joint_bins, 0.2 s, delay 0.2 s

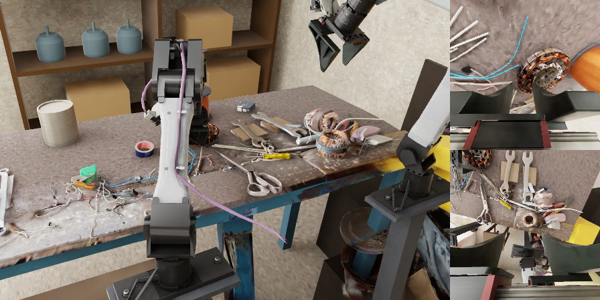R joints 18 74 91 -75 3 5, 254 -234 268, 51 12 -85, 22 -98 0, 86. L joints -28 134 112 -53 -8 -99, 458 57 29, 30 1 -96, 91 -31 28, 44. Camera -524 470 570, 78 -39 -48, -45 -89 0

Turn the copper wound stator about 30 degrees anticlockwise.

128 128 128 128 128 128 255 128 114 130 125 130 130 138
